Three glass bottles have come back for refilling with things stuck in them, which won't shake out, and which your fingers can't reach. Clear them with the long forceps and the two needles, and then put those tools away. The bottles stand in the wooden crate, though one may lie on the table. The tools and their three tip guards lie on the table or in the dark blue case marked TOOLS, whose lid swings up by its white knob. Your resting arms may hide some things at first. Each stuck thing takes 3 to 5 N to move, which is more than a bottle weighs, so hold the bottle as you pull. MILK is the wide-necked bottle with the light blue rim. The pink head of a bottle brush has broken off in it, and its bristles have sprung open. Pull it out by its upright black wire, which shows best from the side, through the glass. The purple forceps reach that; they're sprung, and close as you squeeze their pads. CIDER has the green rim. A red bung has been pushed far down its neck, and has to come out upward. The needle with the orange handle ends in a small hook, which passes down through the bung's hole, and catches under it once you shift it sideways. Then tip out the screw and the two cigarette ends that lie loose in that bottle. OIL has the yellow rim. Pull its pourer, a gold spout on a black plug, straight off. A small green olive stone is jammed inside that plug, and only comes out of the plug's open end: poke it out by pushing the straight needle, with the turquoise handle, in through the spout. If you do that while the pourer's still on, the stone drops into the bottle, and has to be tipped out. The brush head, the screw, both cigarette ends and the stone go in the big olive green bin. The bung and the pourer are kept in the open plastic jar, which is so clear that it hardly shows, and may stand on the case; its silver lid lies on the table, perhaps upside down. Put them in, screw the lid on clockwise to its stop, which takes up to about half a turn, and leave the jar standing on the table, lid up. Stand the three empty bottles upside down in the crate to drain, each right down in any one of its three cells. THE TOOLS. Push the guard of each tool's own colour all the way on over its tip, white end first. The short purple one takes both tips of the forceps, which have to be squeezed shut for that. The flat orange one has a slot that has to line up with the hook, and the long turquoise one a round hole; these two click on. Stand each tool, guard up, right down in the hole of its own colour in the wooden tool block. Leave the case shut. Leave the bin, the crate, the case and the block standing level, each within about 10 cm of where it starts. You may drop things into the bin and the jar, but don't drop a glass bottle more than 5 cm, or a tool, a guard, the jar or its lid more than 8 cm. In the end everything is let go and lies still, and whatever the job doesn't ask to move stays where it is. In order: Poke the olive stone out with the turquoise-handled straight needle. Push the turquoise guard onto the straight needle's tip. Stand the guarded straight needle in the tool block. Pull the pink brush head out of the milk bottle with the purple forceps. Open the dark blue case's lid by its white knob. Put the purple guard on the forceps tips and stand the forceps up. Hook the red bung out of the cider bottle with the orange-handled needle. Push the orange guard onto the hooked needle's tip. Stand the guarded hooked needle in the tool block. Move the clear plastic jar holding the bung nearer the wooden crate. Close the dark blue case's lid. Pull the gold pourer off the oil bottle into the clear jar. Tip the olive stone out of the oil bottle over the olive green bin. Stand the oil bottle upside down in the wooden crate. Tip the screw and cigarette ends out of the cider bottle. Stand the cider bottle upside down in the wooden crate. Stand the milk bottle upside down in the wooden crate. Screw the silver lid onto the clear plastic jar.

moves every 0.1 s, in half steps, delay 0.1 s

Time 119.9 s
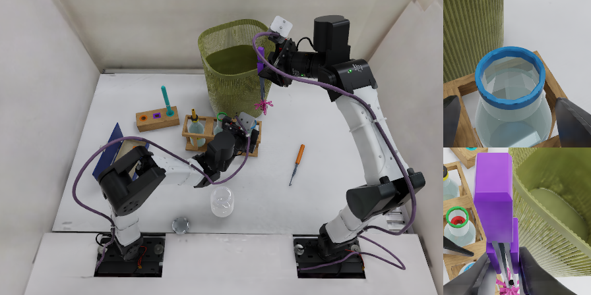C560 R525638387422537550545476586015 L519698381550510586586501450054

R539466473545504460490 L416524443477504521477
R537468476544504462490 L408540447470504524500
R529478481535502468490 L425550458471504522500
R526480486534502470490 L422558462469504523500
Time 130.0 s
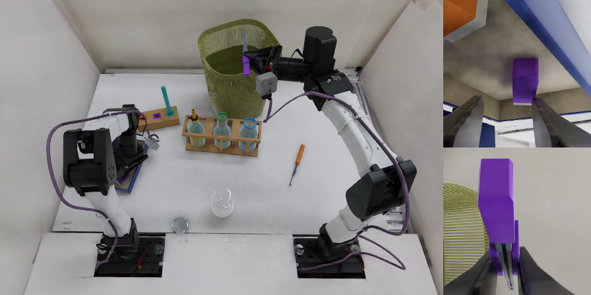C560 R514636395405514527492403522014 L409731354480596482574503433030

L502520471486502503500
L502518471486502503500
L502516468486502503500
L502516468486502503500
L502516468486500503500
L502516468486500503500
L502516468486500503500
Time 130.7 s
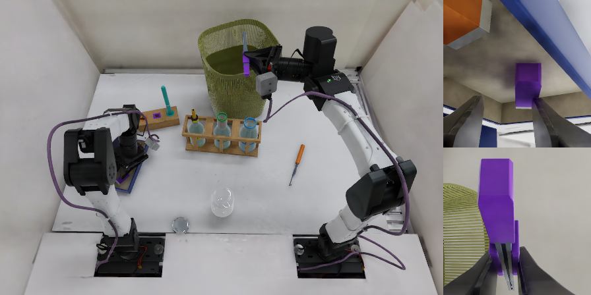C560 R514636395405514527492403522014 L409731354479596482574503433030

L502516468487500501500
L504516469487500501500
L502516471487500501500
L504516469487500501500
L504516469487500501500
L501516469487500501500
L504516469487500501500
L502516471487500501470
L501516469487500501470
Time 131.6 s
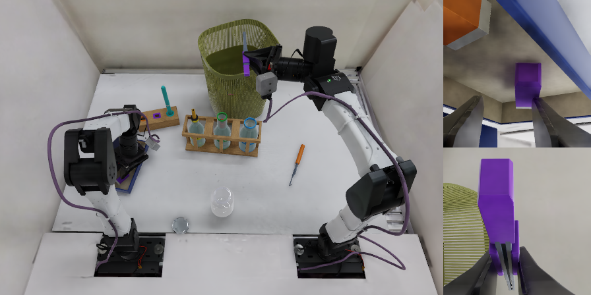C560 R514636395405514527492403522014 L410731354479596481574502433021

L499516473489500502480
L495516482493500503500
L495514482493500503500
L495514482493500503500
L493514481493500503500
L493514481493500503500
L493514481493500503500
L495514482493500503500
L495514482493500503500
L495514482493500503500
L495514482493500503500
L495514482493500503500
L493504481493500503500
L491494480
L490488482494500501532
L492480483496500499532
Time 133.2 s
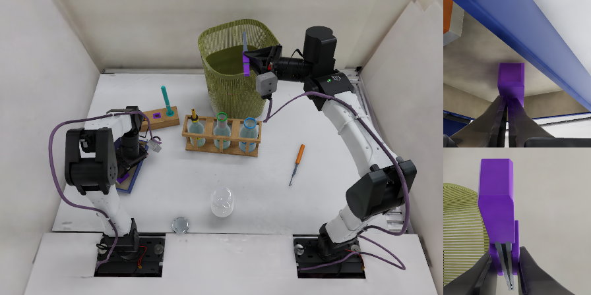C560 R514636395405514527492403522014 L410732353479596479574501432003

L494482484497498501528
L498484484
L501484484
L501484484
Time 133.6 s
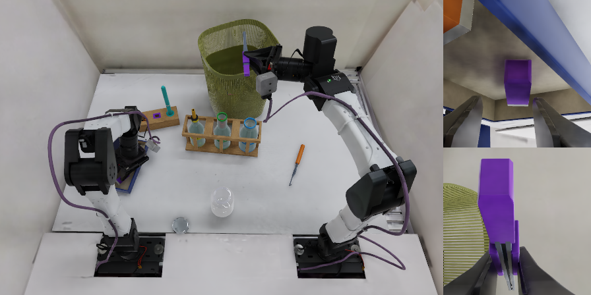C560 R514636395405514527492403522014 L410731353479595479574502433032

L501484484
L501484484
L501484484
L500486486
L499490490
L500496493
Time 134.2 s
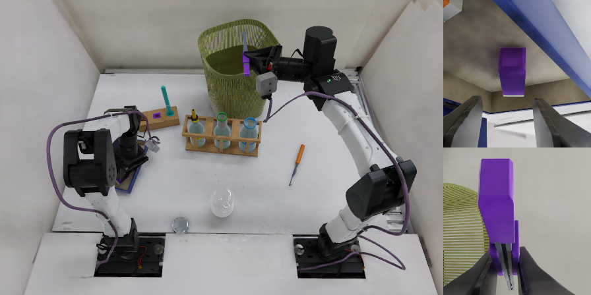C560 R514636395405514527492403522014 L409729351479595478574501433032

L501502496
L501504498
hold
hold
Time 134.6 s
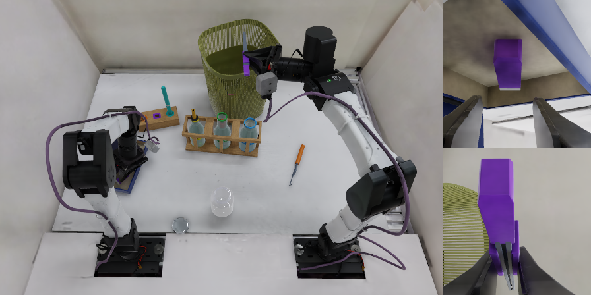C560 R514636395405514527492403522014 L409729350479595477574500433032

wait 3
L501506503
L500512500
L500518500
L499522502
L498524506
L499522509
L500522507
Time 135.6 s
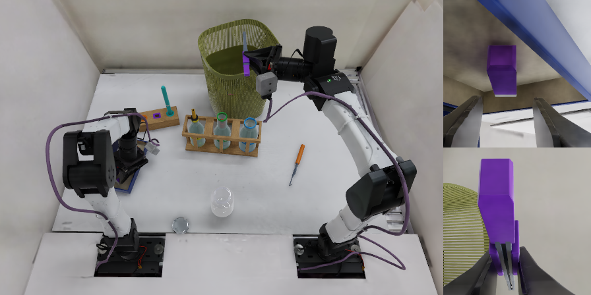C560 R514636395405514527492403522014 L409731350479595477574500433032

L500524507
L498522506
L498520506
L499516504
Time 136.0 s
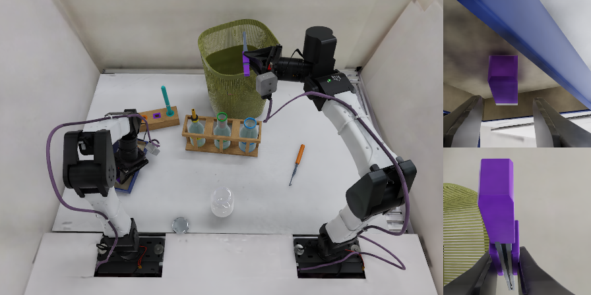C560 R514636395405514527492403522014 L409732350479595478574501433032

L499514504
L499514504
L499512504
L501506503
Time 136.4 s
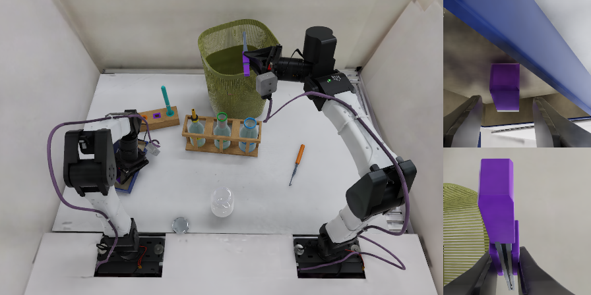C560 R514636395405514527492403522014 L409734350479595477574500433032

hold
hold
hold
hold
L500498500500500500468
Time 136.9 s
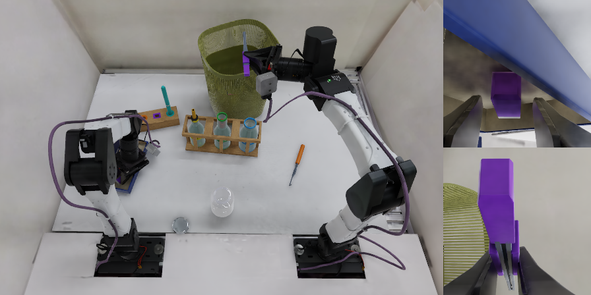C560 R514636395405514527492403522014 L409734350479595477574500433032

L500498500500500500469
L500498500500500500479
L500498500500500500487
L500498500500500500487
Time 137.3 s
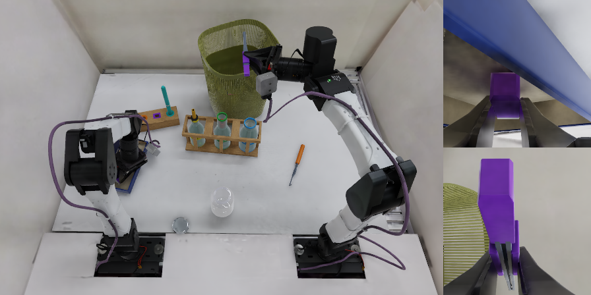C560 R514636395405514527492403522014 L409734350479595477574500433014

L500498500500500500487
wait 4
R492510476502500494490 L501494498
R486520452500498488490 L501488496498500499490
R478528416503496481490 L500474493496500499490
R472522389505494477490 L501462491
R467524364509492472490 L503440492497500498490
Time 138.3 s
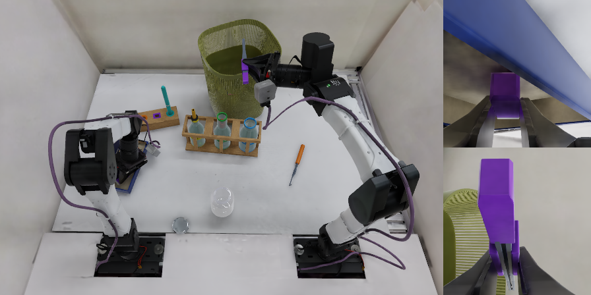C560 R511640387405519525486403522014 L409733349479594475574498433014

R469532356508492469490 L504420498
R472546353506492466490 L523408498504490491490
R474560352505492463490 L542406494503480485490
R476568351502490461490 L566412483501468477490
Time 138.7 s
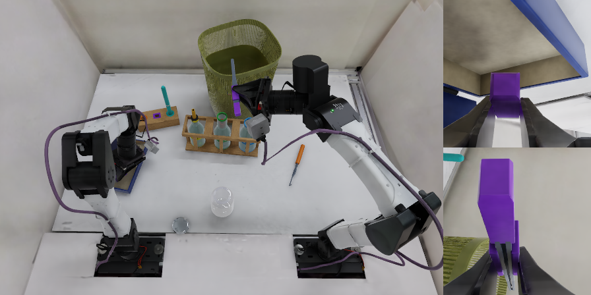C560 R505642362406529518473405514014 L411724349482595475575497434014

R478572350503490459490 L583418475499458473490
R480572351503488459490 L596420469497448467490
R482572355505486460490 L610418471497444465490
R483572358503484462490 L617418474498440463490
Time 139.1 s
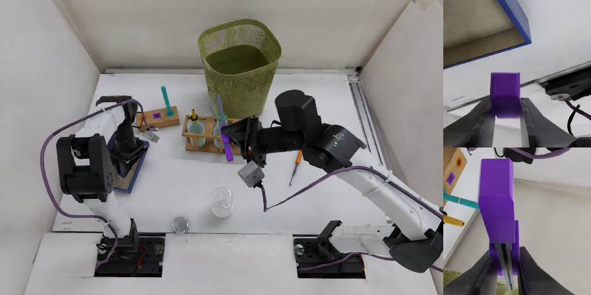C560 R498650332411545505456411506014 L423713347503596473587484454014

R481570361505482463490 L619418475498440463490
R480568365504482464490 L621418476496440462490
R481566371503484466490 L621416479496440462490
R483564386502488468490 L621416479492440461490
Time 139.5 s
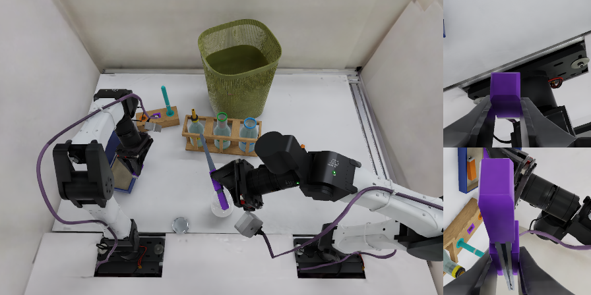C560 R494657309417555492445416495014 L435705344522594475593472475014

R482566400504490469490 L621416479490440460490
R480564428504494472490 L621414479487440458490
R481556449505498474490 L623410480485440457490
R483538494504504483490 L622408481483442456490
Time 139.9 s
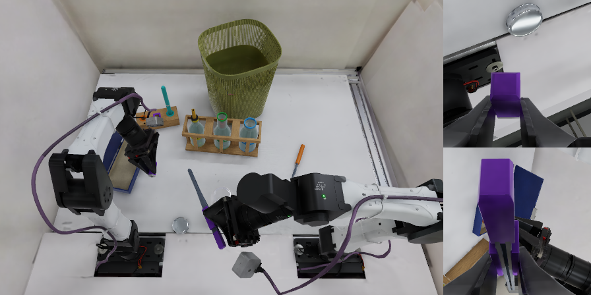C560 R491665294425565485436424488014 L450696341542588479590457501014

R484526525504508491490 L619410482480446454490
R487512539503508495490 L608416484479450455490
R487506539502506497490 L600422486477454454490
R486506525 L585434491478460460490
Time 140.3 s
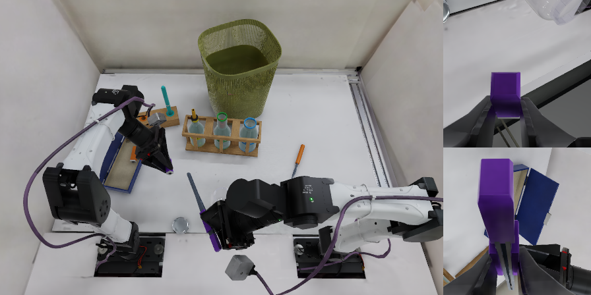C560 R490668297427568488433426490014 L464685338560578484579444525014

R486504510 L575440494482466462490
R489498502 L555456500488478471490
R490496501 L539468502493486478490
R490496501 L527478503498494484490
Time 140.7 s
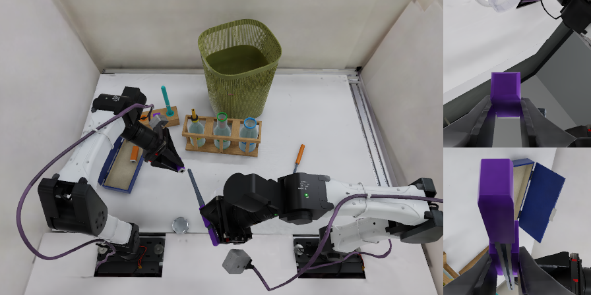C560 R489669299428569488432427490014 L471680337570570487568439540014

R490494501 L519484503500496488490
R490494501 L519486500502500489490
R490496501 L516488501502500489490
R493494500 L513488499502500489490
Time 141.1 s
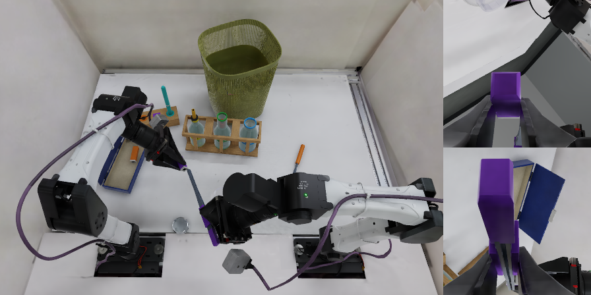C560 R489669299429569488432428489014 L473679337572568488566437541014

R496492499 L508492498502500494490
R497490501 L503494499
R500494500
hold
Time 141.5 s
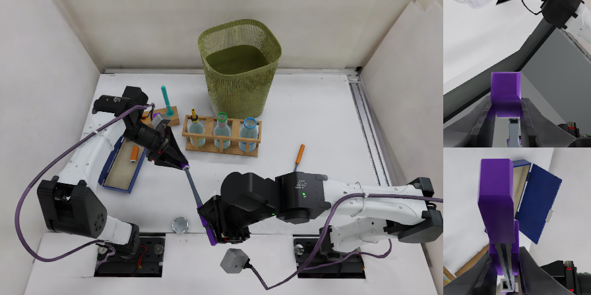C560 R488668299428568488433427489014 L474678337574566488564435541014

hold
R503504499
R503504499
R503504499
hold
R503504499
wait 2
R500504500
R500506500
R501510503
R499514504
R501516506
R499516504
R499510502
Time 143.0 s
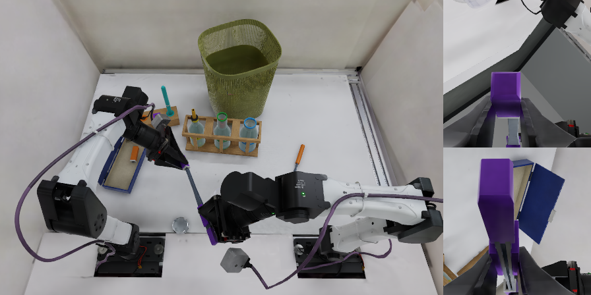C560 R488670299429569488431428489014 L474678337574566488564435541014

R497504501
hold
hold
hold
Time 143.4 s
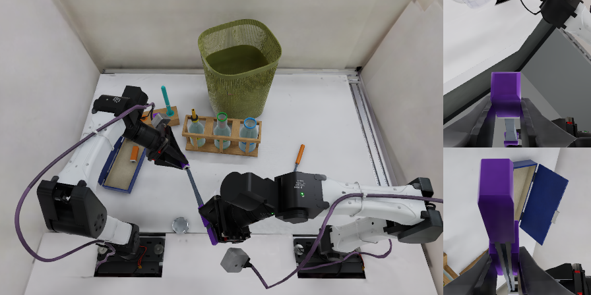C560 R488671299429570488431428489014 L474677337574566489564435541014

hold
R497496501
R498492499
R500494500
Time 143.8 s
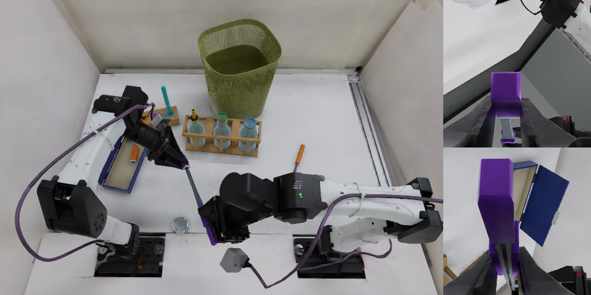C560 R488671299429569488432428489014 L474678337574566489564435541014

R503494499
R503498499
hold
hold
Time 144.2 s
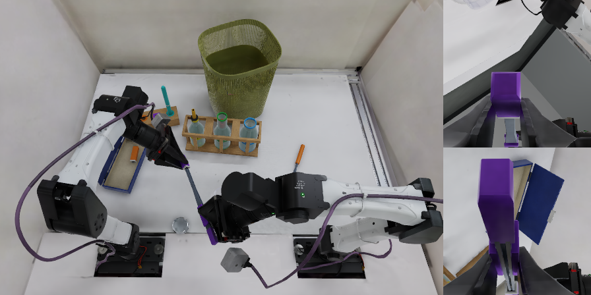C560 R488670299428568488433427489014 L474678337574566489564435541014

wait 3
R499502502
R497504505
R496504509
R494506513
R491508513
R490508515
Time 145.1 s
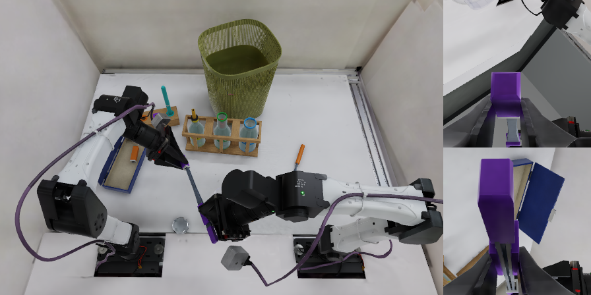C560 R488670300428568487433427489014 L474678338574566489564435541014

R489510517
R487510516
R489508514
R491506511
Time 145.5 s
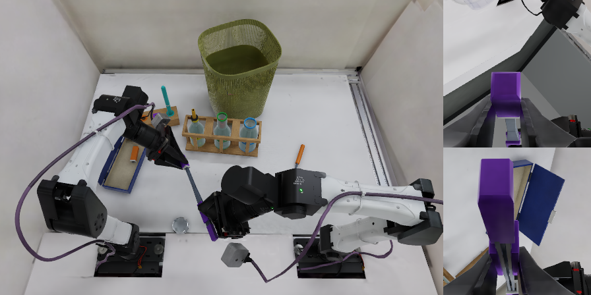C560 R488671302428568486433427489014 L474678338574566489564435541014

R492506509
R491506506
R491506506
R493504507
R495502504
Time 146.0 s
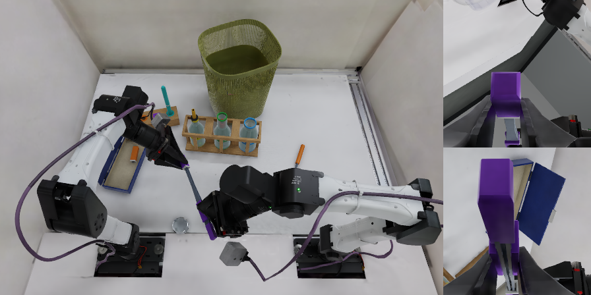C560 R487671302428568487433427489014 L473678338573567489565436540014

R498500503 L503498499
L504496498
L504496498
L504496498
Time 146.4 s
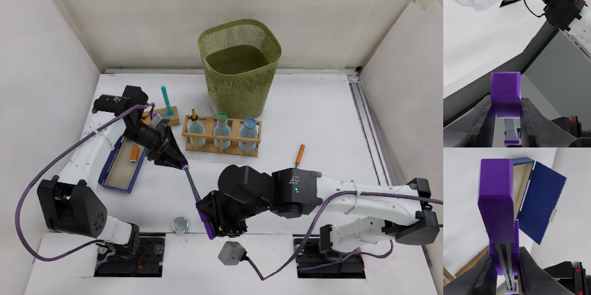C560 R486672303428569488432427489014 L473678338573567489565436540014

L504496498
L504496498
L504496498
L504496498
L504498498
L501498498
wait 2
